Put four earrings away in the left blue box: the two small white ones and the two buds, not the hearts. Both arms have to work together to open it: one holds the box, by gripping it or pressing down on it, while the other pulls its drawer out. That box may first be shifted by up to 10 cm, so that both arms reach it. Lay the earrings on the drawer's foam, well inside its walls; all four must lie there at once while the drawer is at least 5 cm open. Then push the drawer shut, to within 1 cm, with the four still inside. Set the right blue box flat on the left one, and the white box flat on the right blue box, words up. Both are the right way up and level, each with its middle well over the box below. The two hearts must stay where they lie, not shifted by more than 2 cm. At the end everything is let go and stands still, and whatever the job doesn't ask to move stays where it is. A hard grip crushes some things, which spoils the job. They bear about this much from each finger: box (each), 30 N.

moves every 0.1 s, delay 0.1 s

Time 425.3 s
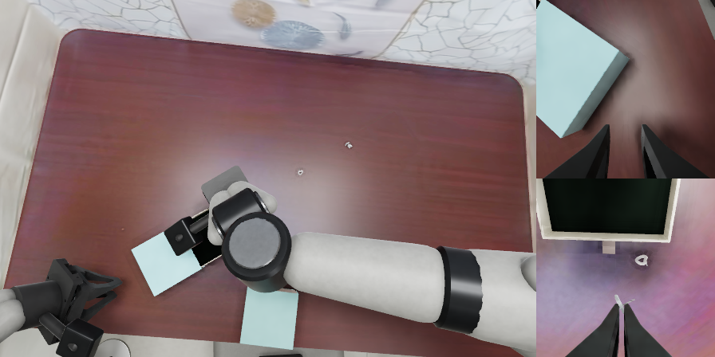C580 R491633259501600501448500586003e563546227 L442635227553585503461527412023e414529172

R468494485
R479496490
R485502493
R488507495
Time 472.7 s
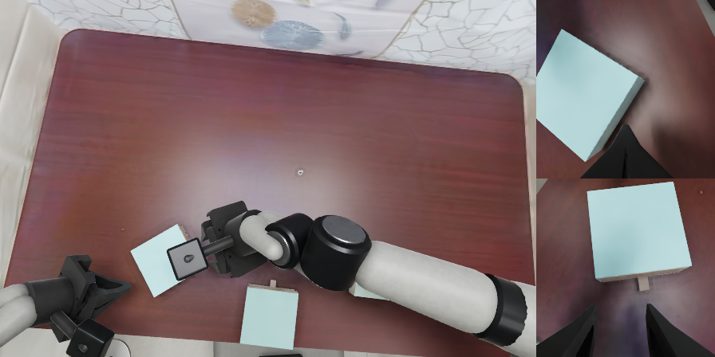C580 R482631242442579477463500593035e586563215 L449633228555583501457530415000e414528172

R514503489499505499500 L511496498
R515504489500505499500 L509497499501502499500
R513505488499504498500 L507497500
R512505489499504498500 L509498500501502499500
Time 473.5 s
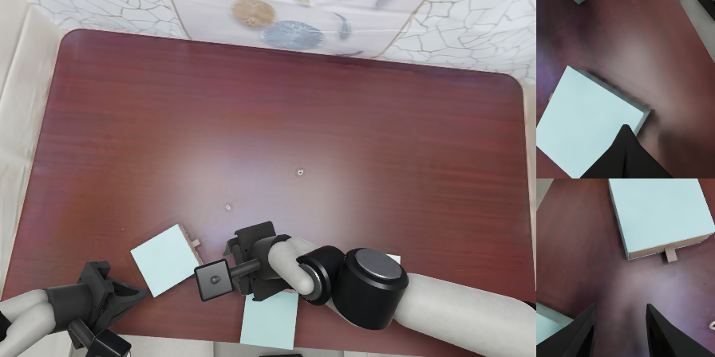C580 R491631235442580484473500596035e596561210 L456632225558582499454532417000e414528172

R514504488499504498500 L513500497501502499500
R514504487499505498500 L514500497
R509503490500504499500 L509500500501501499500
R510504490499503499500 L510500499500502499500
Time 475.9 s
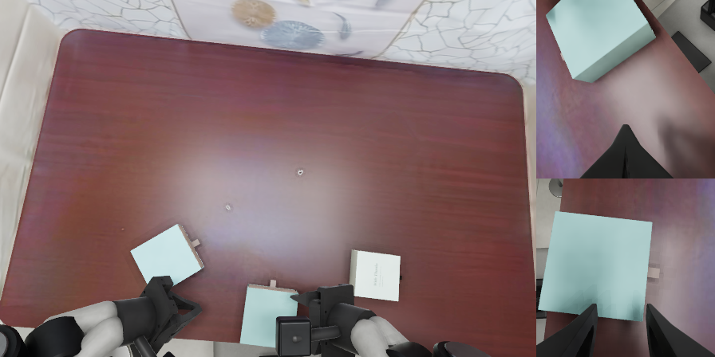C580 R518632217445583503503499600035e616550194 L479633218564577494445539426000e415533172

R509502489499503500500e504488498 L514500497500502499500
R509502490499503500500e503487500 L512500496
R509501495500503499500 L510501496500501499500
R508501501501503499500 L510501496500502499500
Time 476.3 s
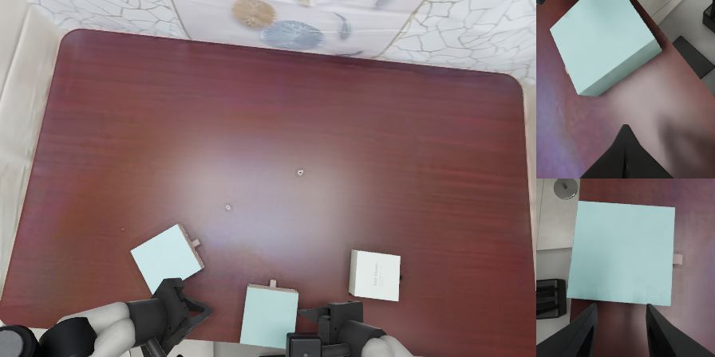C580 R521632213445583504507500600035e618547192 L483633217564576493444540427000e415535172

R505502498 L510501497
R502502497 L511500497500502499500
R502502496500501500500e499495504 L510500497
R502502496e498494505 L509501497
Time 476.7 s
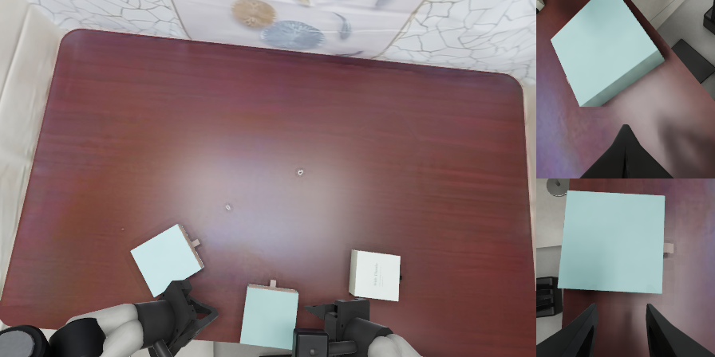C580 R522632212445583504508500600035e618546192 L485633217565576492443541428000e415536172

R503503499500502499500 L508501497500501499500
R501501502 L507501497
R501502499 L508500498
R502502499 L508499498500501499500
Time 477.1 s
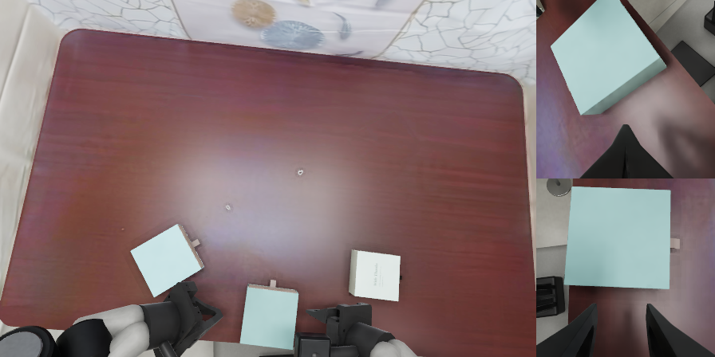C580 R523632212446584505509500600035e618544193 L487633216565575492443542429000e415537172

R502502499 L508500497
R502503499501502500500e498495504 L508500497
R503503499e498495505 L509500497500501499500
R503503499 L508500498
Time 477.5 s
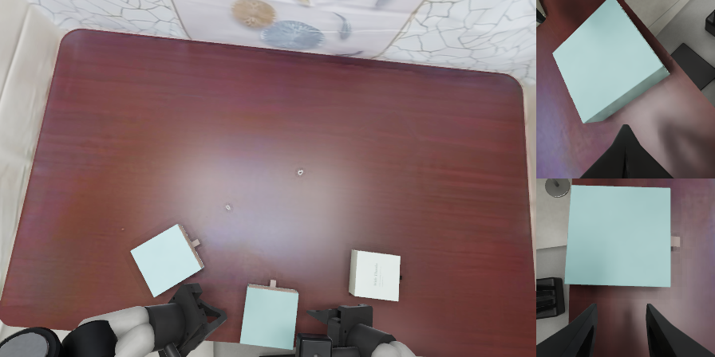C580 R524634211446584505511501599035e618544193 L489633215566575492443542430000e415538172

R501500501 L507500497500502500500
R502502500 L508500497
R502502500 L507500498
R502502499 L505500499
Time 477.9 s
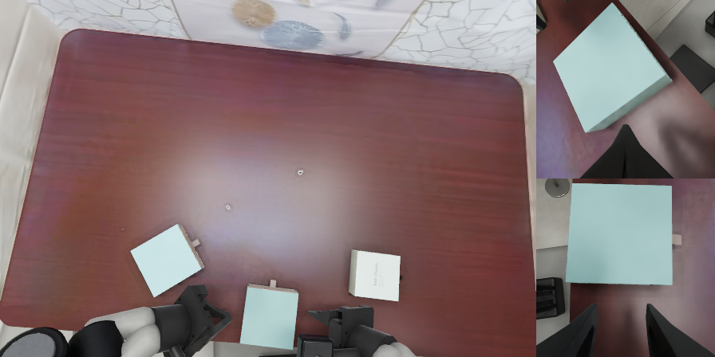C580 R524633211445584506511500599035e618543193 L491633215566575491442543431000e415539172

R501502499 L503500499
R501502499 L503500499
R501502499 L503500499
R501502499 L502500499
L502500500
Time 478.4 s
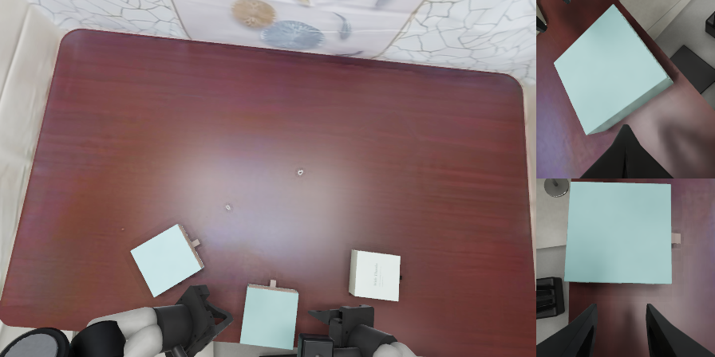C580 R524633211446584506511500599035e618543193 L491633215566575491442542431000e415539172

hold
hold
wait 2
R499506499500501499500 L501506500
R498511499 L501512500
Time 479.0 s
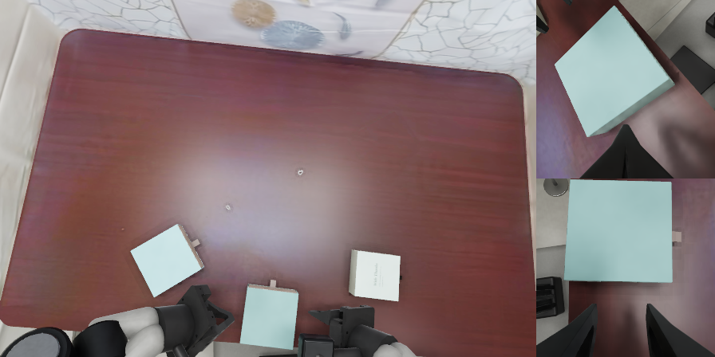C580 R524634212446584507512499599035e618544194 L492633215566575490442543431000e416540172

R496515498 L501515500
R496515499500501500500 L499516501
R497511499 L500511502
R494507502 L503508502501501499500
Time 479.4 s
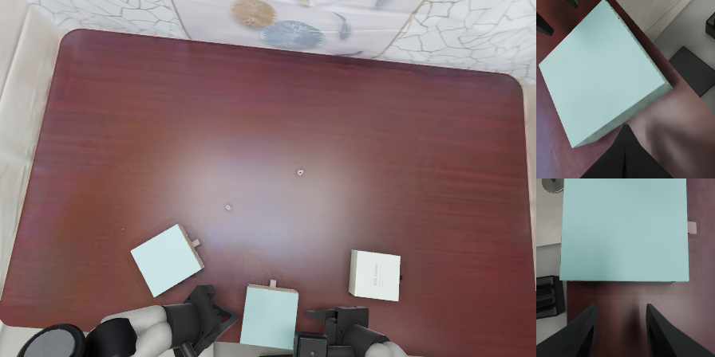C580 R524640209447585506513501599035e616548194 L493639214566574490442542430000e417545172

R491505505 L505506501
R491504505 L504505501
R491501503 L505503501
R492501504 L505502501
